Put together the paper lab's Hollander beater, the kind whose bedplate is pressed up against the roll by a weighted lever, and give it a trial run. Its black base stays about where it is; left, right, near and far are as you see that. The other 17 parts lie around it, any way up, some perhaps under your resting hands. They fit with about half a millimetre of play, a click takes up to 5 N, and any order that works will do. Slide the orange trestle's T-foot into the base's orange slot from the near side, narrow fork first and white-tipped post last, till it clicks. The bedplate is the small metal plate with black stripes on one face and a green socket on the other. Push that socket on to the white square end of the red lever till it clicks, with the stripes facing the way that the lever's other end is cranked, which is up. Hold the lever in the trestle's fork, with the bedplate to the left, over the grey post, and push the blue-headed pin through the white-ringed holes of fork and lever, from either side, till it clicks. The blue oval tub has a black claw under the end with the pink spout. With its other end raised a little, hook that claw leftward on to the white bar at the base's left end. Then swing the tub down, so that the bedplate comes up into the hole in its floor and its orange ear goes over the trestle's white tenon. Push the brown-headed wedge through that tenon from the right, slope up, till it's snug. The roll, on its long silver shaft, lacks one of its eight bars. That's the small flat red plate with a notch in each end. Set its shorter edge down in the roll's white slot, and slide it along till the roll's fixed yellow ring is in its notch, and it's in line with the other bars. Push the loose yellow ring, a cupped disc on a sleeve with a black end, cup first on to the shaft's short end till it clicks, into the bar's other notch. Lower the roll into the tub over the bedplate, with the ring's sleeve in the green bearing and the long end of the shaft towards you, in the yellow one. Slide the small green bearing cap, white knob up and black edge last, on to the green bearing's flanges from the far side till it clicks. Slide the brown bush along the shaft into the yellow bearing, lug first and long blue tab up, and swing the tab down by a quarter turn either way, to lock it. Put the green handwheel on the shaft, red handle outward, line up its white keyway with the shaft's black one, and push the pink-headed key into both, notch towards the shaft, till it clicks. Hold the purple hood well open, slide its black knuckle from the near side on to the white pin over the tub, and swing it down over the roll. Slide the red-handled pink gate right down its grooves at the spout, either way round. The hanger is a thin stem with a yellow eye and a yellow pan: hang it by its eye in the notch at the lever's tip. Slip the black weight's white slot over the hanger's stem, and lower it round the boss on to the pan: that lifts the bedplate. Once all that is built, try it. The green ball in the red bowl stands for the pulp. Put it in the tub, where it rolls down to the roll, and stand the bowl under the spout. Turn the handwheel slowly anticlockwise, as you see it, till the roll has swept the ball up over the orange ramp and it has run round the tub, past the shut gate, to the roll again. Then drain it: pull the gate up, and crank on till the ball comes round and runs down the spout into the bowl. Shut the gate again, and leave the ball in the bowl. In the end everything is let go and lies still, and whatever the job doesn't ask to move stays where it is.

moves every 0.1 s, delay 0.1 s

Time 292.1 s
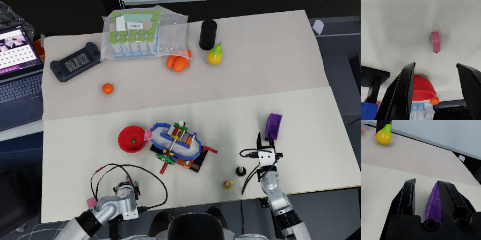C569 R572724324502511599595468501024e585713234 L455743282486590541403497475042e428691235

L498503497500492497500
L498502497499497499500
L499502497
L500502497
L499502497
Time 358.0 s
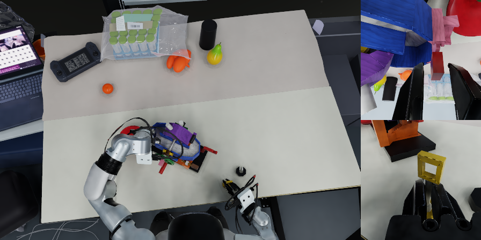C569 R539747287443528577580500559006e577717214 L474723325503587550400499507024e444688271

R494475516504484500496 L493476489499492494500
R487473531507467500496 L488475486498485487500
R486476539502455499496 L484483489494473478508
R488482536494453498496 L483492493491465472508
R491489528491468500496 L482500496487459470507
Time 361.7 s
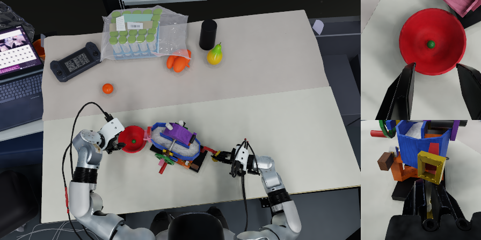C569 R528734306407527526528501596005e580716251 L450729319541586531560500420041e436691261

R501503502500496498496
R500503499500492498496
R499503498500489499496
R499504498500488499496
R500504497500487499496
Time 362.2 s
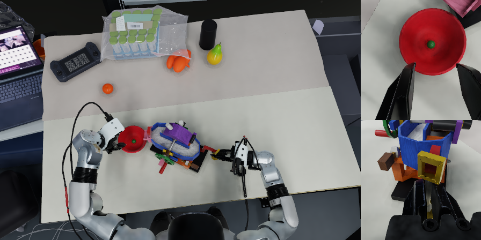C569 R527733307405527516517501599005e577716255 L450729319541586531560500420041e436691261

R501505497500486498496
R501505497499486498496
R501505497499486498496
R499505497499490498496
R497505498500494498496e499492509
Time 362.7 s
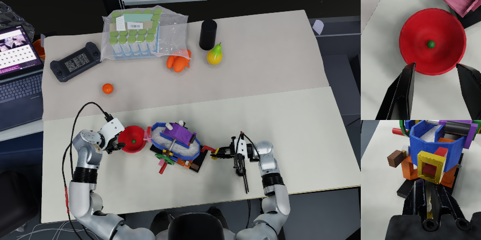C569 R527733307404527497497501600005e573714263 L450729319541586531560500420041e436691261

R495505499500496498496e501492507
R492503499499497500496
R494503499
R497505499
R499507500
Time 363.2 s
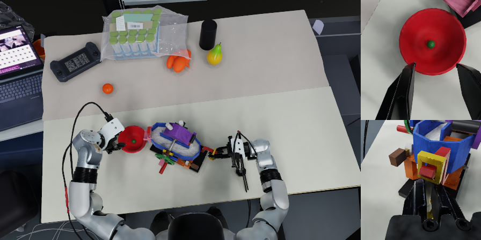C569 R525735307404528494494501600006e572713265 L450729319541586531560500420041e436691261

R499506500
R500504499e501495503
R500502499e502494503
hold
hold
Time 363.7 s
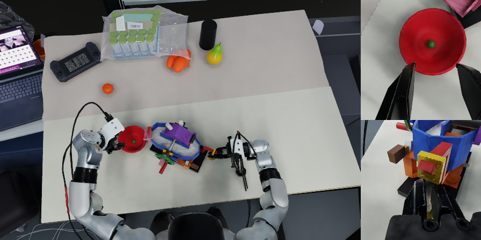C569 R525736306404528493493501600005e571712266 L450729319541586531560500420041e436691261

hold
hold
R500501500500499499516
R500500500500500499516
R500500500500500500511
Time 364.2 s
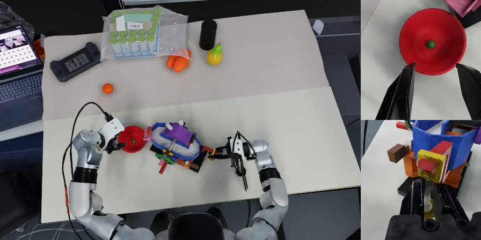C569 R525736307404529493493501600019e571712266 L450729319541586531560500420041e436691261

hold
hold
hold
hold
R507494500
R513489500
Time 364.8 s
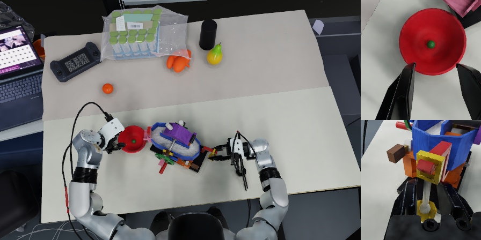C569 R525736307404529493493501600020e573712265 L450729319541586531560500420041e436691261

R526483498500508505511
R535479495500514511511
R539483489499526519521
R538488486498535524516
R537495481496542517523e528492430
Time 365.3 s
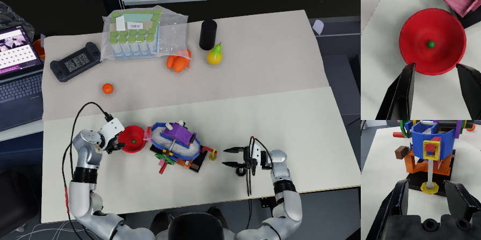C569 R541734302403513520521510597045e582709251 L450729319541586531560500420041e436691261

R536497482494545508516e523477432
R531506481492542492515
R528513482490538482509
R521517486491525474500
R514520488491515473500
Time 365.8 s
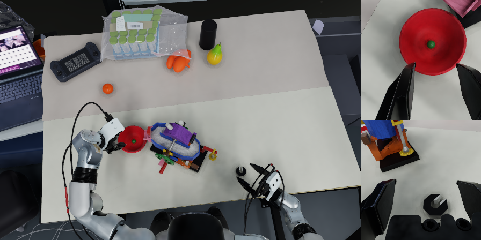C569 R558741292439536571578511562068e591697228 L450729319541586531560500420041e436691261

R509518492493506478500
R507517491493502483500
R504511494496501491500
R502507495497500495500
R501504496
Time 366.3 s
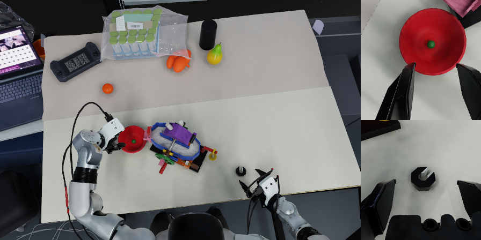C569 R560745291450549571582500558068e592690228 L450729319541586531560500420041e436691261

R501504496
R501503497
R501503496
R500503497
R500501498
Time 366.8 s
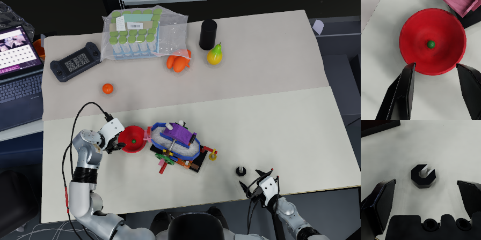C569 R561746290450551570582500558068e592690228 L450729319541586531560500420041e436691261

hold
hold
hold
hold
R496506506501498500488
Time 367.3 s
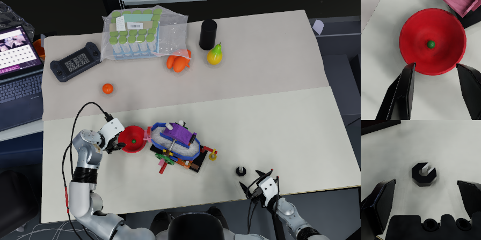C569 R560746290450551570581500558068e592691228 L450729319541586531560500420041e436691261

R493511511501497500488
R494514508499498499493
R496516503497498498495
R496513503
R496511505
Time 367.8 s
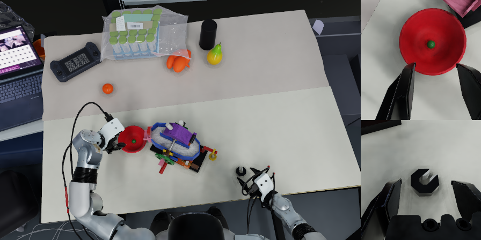C569 R557749294448550570580498561053e591697229 L450729319541586531560500420041e436691261

R497510503
R497509503
R497508503
R497508504
R498506503499499500490
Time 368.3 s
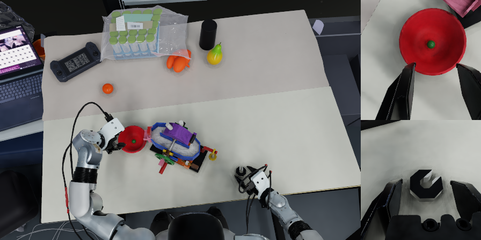C569 R556753296448550569579498561053e591701230 L450729319541586531560500420041e436691261

R498505502499499500490
R499503501499500500460
R499502501500500500460
R499501500500500500465
R499502500500500500465
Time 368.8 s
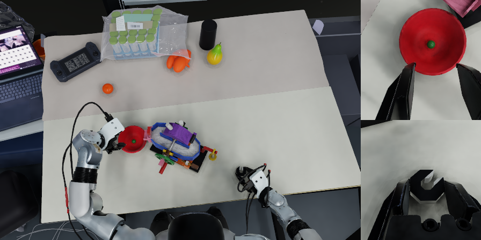C569 R555754296448550569579499561036e590702231 L450729319541586531560500420041e436691261

R500502500499500500465
hold
hold
hold
hold
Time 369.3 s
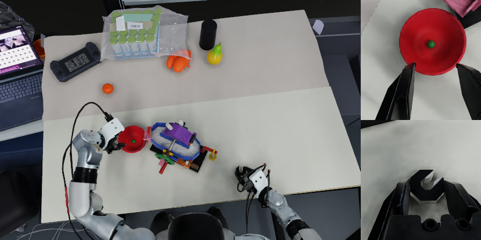C569 R555754297448550569579498561036e590702231 L450729319541586531560500420041e436691261

R500493500
R500485500
R484466502505491506490
R466448507513481513490
R447448508507469507490
R436457508500462497490
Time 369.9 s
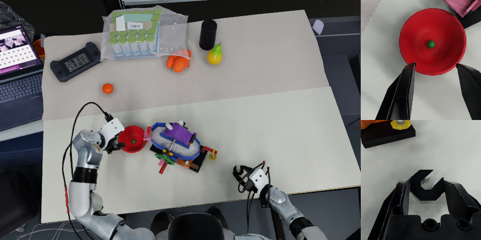C569 R543739298429545555560498580036e591698236 L450729319541586531560500420041e436691261

R446480505494472492490
R463502500490486493490
R483508500492495496490
R492502503497498498490
R497499503
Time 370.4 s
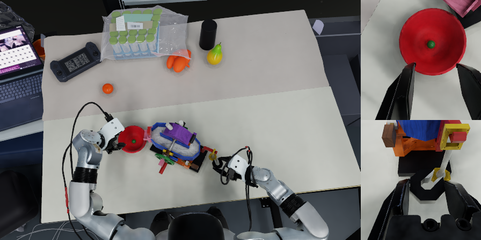C569 R531738299425555536544502590036e590698246 L450729319541586531560500420041e436691261

R498496504
R497494504503499501490
R497493504503499501490
R497493503503499502490
R497493503503499502490
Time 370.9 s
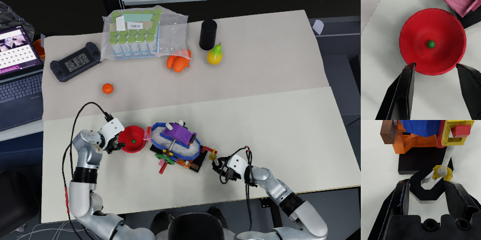C569 R531739299425556535544502590036e590698247 L450729319541586531560500420041e436691261

R497493503503499501490
R499495502
R499497502
R499498501
hold
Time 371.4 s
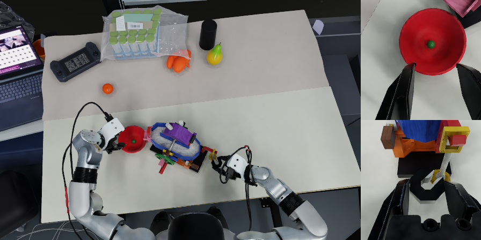C569 R531737300424555536544501590036e589698247 L450729319541586531560500420041e436691261

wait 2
R499499502
R498498504
R497499506
R499502506
R500504506
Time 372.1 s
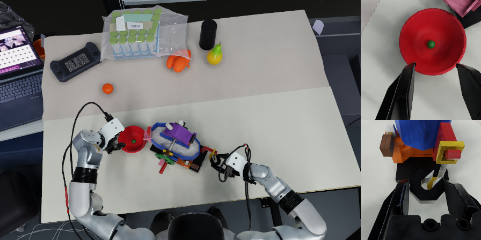C569 R529735302424553537543499590036e589699249 L450729319541586531560500420041e436691261

R500505506
R499504506
R500504506
R500504506
R500504506
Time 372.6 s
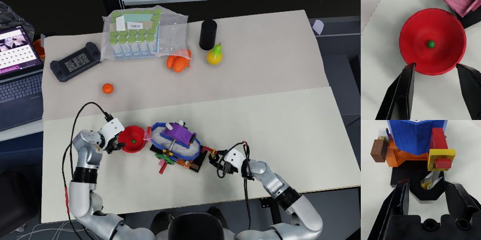C569 R528736305424554537543500590036e588701251 L450729319541586531560500420041e436691261

R499504506
R499504506
R500503504
R501503502
R502503500
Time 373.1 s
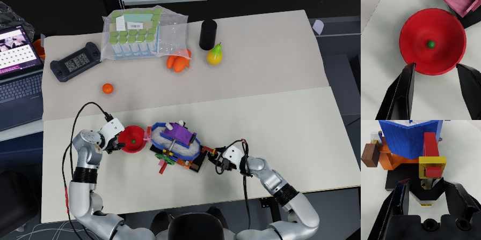C569 R528736307424554536543500590036e587702253 L450729319541586531560500420041e436691261

R501503500
R501502500
R501502500
hold
hold
hold
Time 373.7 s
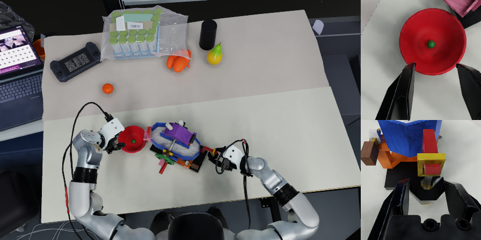C569 R528737307424555536543500590036e587702253 L450729319541586531560500420041e436691261

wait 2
R500503500
R500506500
R500506500
R500507499
R500508499500500501490
R501507499
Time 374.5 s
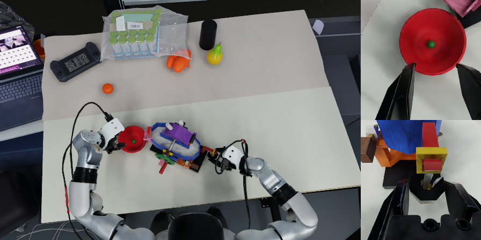C569 R528739308424554536543500590036e586703253 L450729319541586531560500420041e436691261

R502507499
R502508498500501501490
R501508498
R501507499501500502490
R502507499
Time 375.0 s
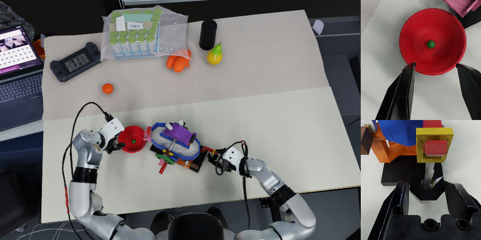C569 R528742307424553537544501590036e586705252 L450729319541586531560500420041e436691261

R502507498
R502507498500500501490
R502508498
R502507498500500502490
R502505498
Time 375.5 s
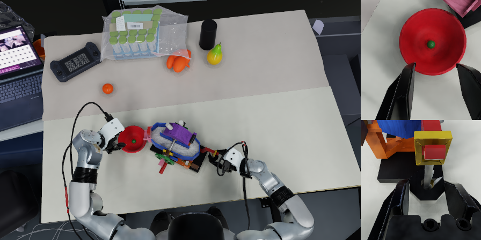C569 R529744307423551537544501590036e585707252 L450729319541586531560500420041e436691261

R501502498
R500502498
R500502498
R500502498
R500501498
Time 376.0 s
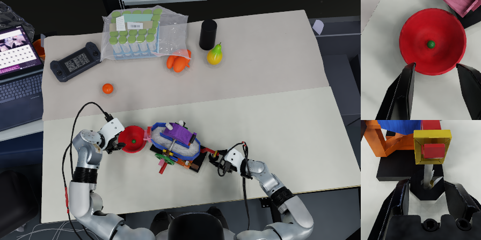C569 R529745307422551537544501590036e585707251 L450729319541586531560500420041e436691261

hold
hold
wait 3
R500500500500500499516
R500500500500500499516
R501500500500501499513
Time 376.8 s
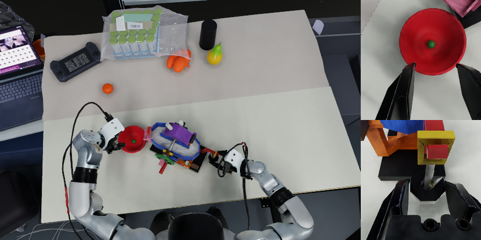C569 R529745307422551537543501590049e585707251 L450729319541586531560500420041e436691261

hold
hold
hold
hold
R504497499 L504509501500494499500
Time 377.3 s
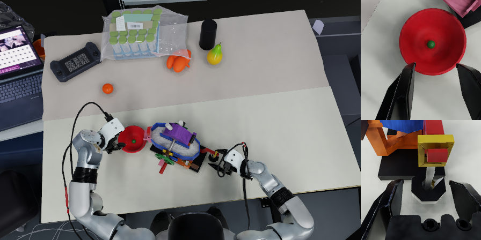C569 R529745307423551537544501590050e586706251 L450729319541586531560500420041e436692261

R507494497 L507519503499487499500
R512488494500500501500 L511522503500483499500
R514483492 L511520504501481499500
R518472493504497501500 L508514503501486500500
R520462495508494499500 L506509503501491500500
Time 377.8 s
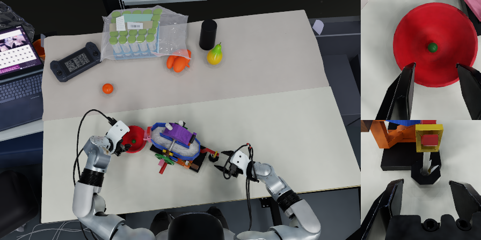C569 R536741304424553537544500590050e588702248 L453739320533586538576499435041e437697261

R504450496520485498500 L502504502501496500500
R486442496530477497500 L502502501
R461451492538473499500
R447465488540472502500
R438481485543477502500
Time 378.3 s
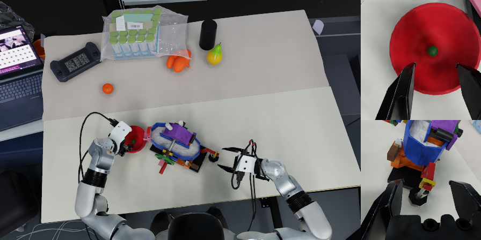C569 R525720301412536531512454588050e588700247 L454740320532586540578500438041e437699261

R437492483545483499500
R439504480547492499486
R442509481549499502486
R448519481547509501492
R452525481545516499500
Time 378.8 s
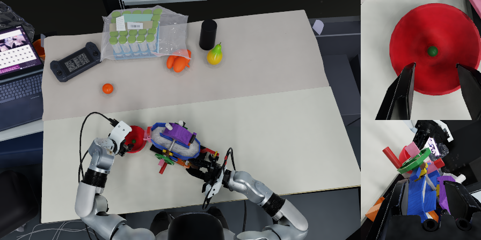C569 R502723294409510541511412545037e580716247 L454740320532586540578500438041e437699261

R463528481539517492500
R472530481533514487500e466529470
R484527485521509486500
R489521487513504490500
R493511490506500494500
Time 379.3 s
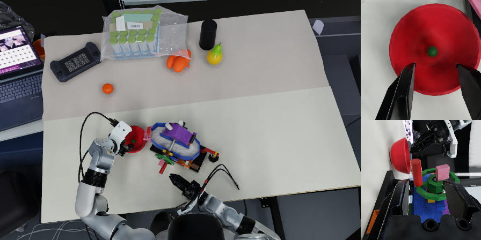C569 R492734288420499560502400501037e568729237 L454740320532586540578500438041e437699261

R493504491
R494500493
R495499493
R495499493
R494499493
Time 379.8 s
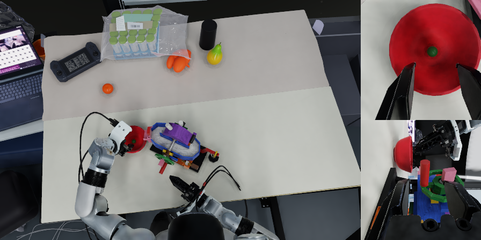C569 R491736287420500560499400499037e567730236 L454740320532586540578500438041e437699261

R495499495
R497499496
R499499498
hold
hold
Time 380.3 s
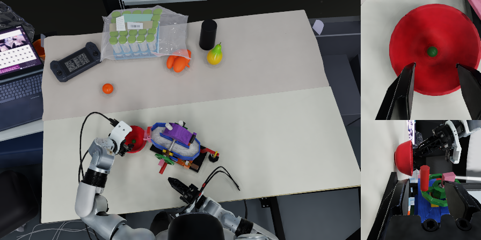C569 R490735286419500559500400500037e567730236 L454740320532586540578500438041e438699261

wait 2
L501502500
L501505501
L501506502
L500508502499500500491
L499510501499499501491
L499510501499499501495
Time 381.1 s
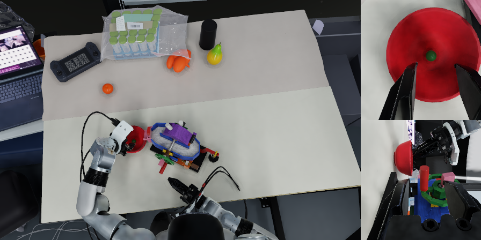C569 R490735286419500559500400500037e567730236 L455742321533586540578499438033e438700262

L500509501500500501495
L499511501499500501495
L499511500
L498511501
L499510501
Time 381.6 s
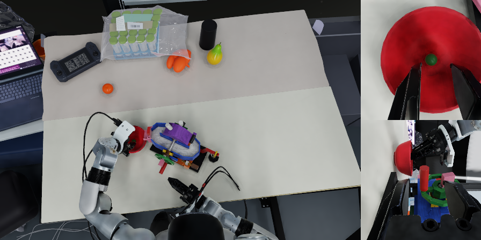C569 R490735286419500559500400500037e567730236 L456745323533585540578499437028e439702263

L499510501
L499510501
L499511501
L499510501
L499510500
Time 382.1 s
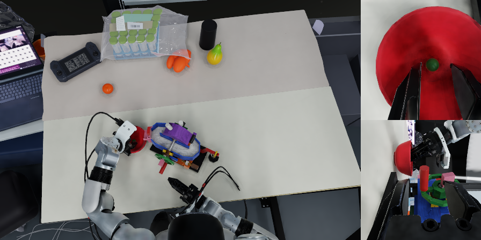C569 R490735286419500559500400500037e567730236 L457748324533585540578499438028e441703264

L499510500
L498510499
L497510498
L497508498
L498506498
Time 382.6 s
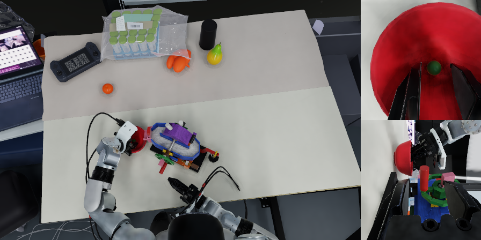C569 R490735286419500559500400500037e567730236 L457750324533585540578499438028e441704264

L498504498
L498504498
L498504498
L498504498
L499503498
L500502499
hold
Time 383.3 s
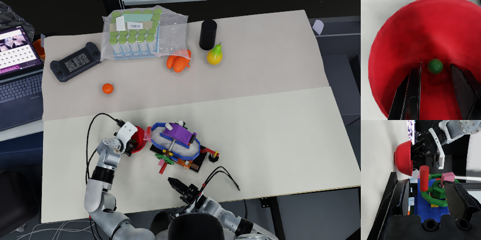C569 R490735286419500559500400500037e567730236 L457751324532586540578500438028e441704264

hold
hold
hold
L500499500500499500488
L500499500500499500488
L500499500501500500478
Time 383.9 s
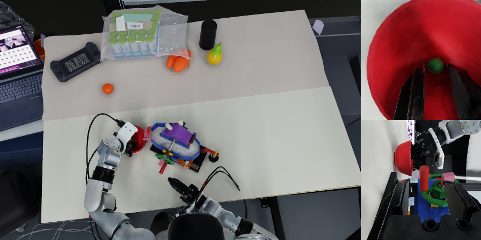C569 R490735286419500559500400500037e567730236 L457751324531586539579500438017e442704264

L500499500501500500483
L500499500501500500487
L499499500500500500487
L499499500500500500487
hold
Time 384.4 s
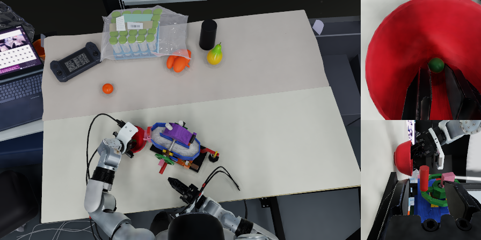C569 R490735286419500559500400500037e567730236 L457751324531586540578501438014e441704263

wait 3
L498492498
L496484495
L495475492
L496470491
L509455487504515504490
L522443483508528508490
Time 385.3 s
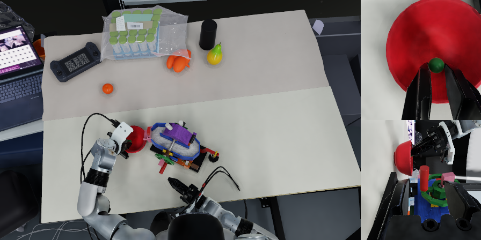C569 R490735286419500559500400500037e567730236 L454740320531586540576503435014e437698261

L534445480513541513490
L539456478515545515490
L540467481517547516490
L538474484518547516490
L536481487519547517490
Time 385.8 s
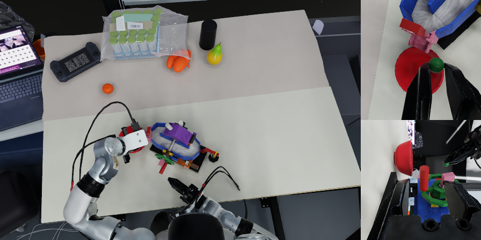C569 R490735286419500559500400500037e567730236 L470719313539584536517532407014e434688258

L535484489520547517490
L535488490520547516490
L538492490520547514490
L541497490520548512490
L543500490520548510490
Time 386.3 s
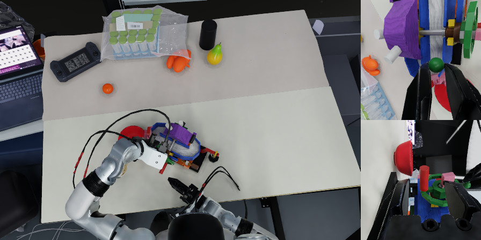C569 R490735286419500559500400500037e567730236 L487712308546583531446554436014e438688263

L549514493512545504490
L555526495504542500490
L539527499500526499490
L520522502500510500490
L510518504
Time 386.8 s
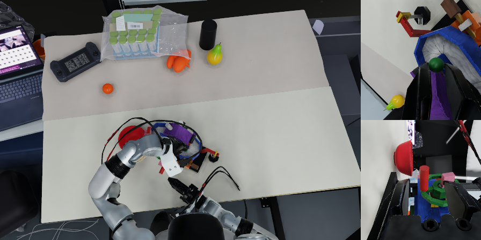C569 R490735286419500559500400500037e567730236 L506721308556582513422557477014e448694273

L513518502
L511515502
L510513502
L508509502
L506507501
